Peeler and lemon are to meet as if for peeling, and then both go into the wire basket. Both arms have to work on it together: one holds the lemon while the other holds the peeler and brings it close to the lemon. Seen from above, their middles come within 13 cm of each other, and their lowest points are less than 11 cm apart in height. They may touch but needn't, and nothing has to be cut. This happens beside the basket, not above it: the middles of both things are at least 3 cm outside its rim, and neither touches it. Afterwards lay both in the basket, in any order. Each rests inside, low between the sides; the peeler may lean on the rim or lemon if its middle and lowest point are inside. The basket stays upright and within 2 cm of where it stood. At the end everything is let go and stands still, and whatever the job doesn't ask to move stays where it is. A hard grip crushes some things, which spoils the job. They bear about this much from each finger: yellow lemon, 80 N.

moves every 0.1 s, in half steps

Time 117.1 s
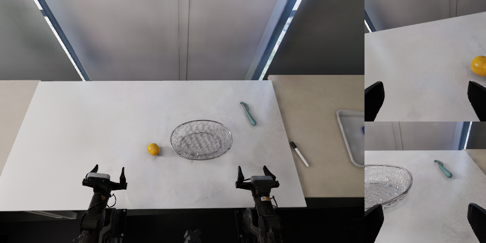C561 R575718318498531595600500503100 L428718317500537593599516494100

R501476507492500496495 L505496503494502499500
R503452513481502492495 L511492504489504499500
R504430530475500489491 L518486509483508498500
R506422542474500488494 L521480513482510497500
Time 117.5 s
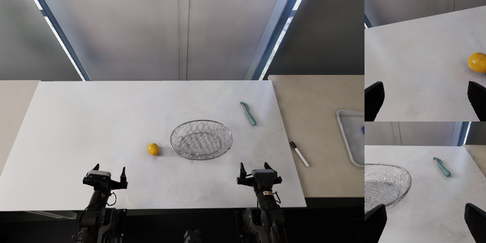C561 R575711320499541591600498502091 L429718317502543590598515490100

R505424550471498487500 L524480517480510498500
R506450536480500491500 L519486510486508499500
R507458543478498489494 L520488512486508499500
R510464554475496489494 L524490517483508498500
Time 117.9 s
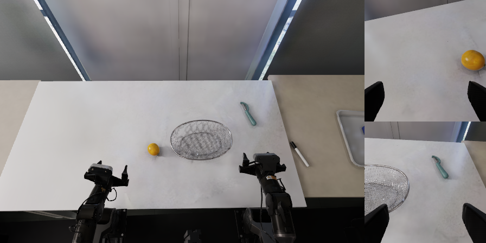C561 R576702327501552585600494503086 L432716319506552585598514484100

R510454569473496489500 L528488521480510498500
R506464552482496494500 L521488516486506499500
R507474556482496497494 L520492518486504499495
R512482565479494494494 L521494522483504501495
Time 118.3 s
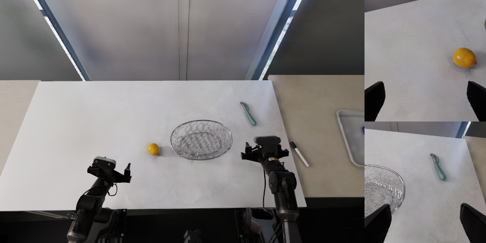C561 R578696337501562578599491506080 L436715322511559580597511478097

R514480579475492495500 L526494528480506501500
R510484559483494496500 L518494522487504500500
R511492561483494498494 L521498522486506499500
R515500568480494498494 L526502525482508500500
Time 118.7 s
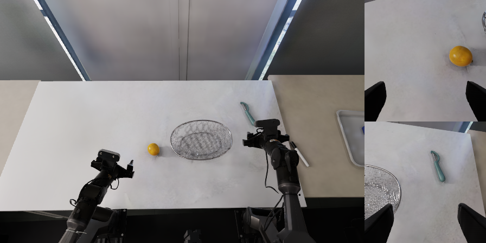C561 R580694348500571571599490510075 L439715325512567574596510474096

R519498583480492498500 L533502530480510501500
R513500560486494499500 L525498524486506499500
R514508558484494500494 L527502524486506499500
R518514566483492501494 L532508526482508500500
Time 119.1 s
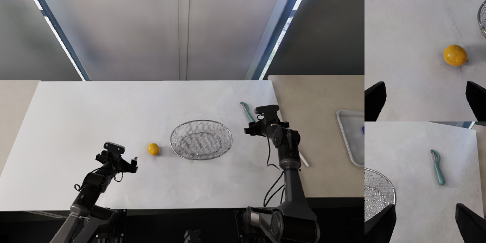C561 R582696359499578563599491514069 L442716330515573566595508470096

R524520579480490501500 L538512531480510501500
R514516555487492500500 L529508523486508501500
R515520553487492500494 L530512524486508501500
R519526557486492501494 L534518526483508501500
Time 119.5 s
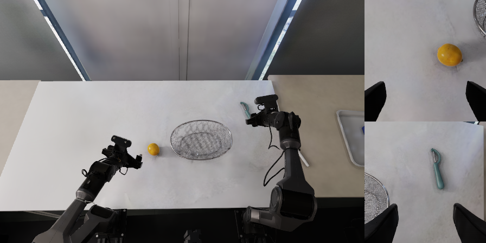C561 R585699369496583556598492518064 L447718334516579559593507465096

R524534571484490503500 L541522531480510501500
R518526550488494502500 L531514521484506500500
R518532547487492503494 L531518519486506501495
R521538550487492503494 L534520519486508501495
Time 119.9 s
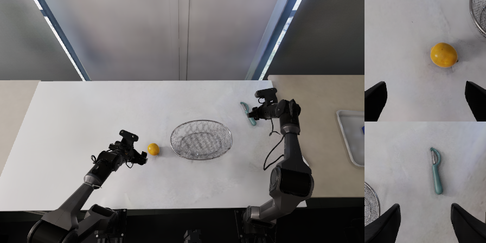C561 R589705379493587549597495522058 L452722337517585550592505461093

R525548559485490504500 L539528525481508502500
R519538542490492503500 L528518518487506500500
R518540537490492503500 L527518514488506502500
R520546540488490505500 L529522513488506502500
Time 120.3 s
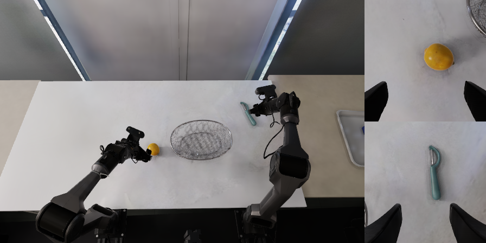C561 R593714387489590542596499527057 L456726341517589542590503457091

R525556549487490506500 L534528516486506501500
R518544534489492506500 L526520512490504500500
R518548529491492505500 L523518509490504500500
R517548527491490505500 L522516508490504500500
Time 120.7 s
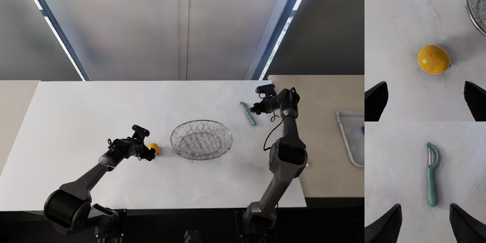C561 R596722392486592537595503530057 L459730342517591537589502455091

R518552532491490505500 L523518509490504500500
R516550526491492505500 L522516508493504501500
R514540520492492506500 L518514506493504501500
R510532515494494505500 L515510503494504499500
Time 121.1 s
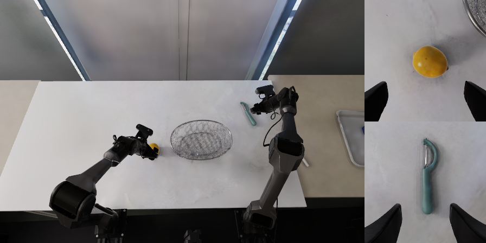C561 R599730397483593531594507533057 L462733344517593533589501453091

R509524511497494505500 L513506503
R506520508498496504500 L513504503
R505516506498496504500 L513504503497502500500
R505512506 L511504504
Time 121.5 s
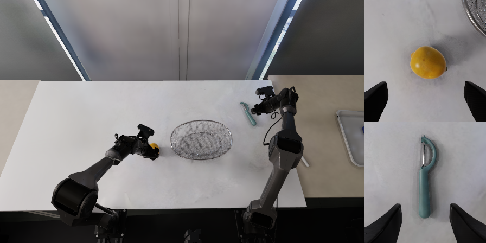C561 R600734398481594530594509534057 L463734344517594531588500453091

R505512506498496501500 L511504504
R504512505497494503500 L510504502497502500500
R503510503 L510502502
R501506502 L508498504
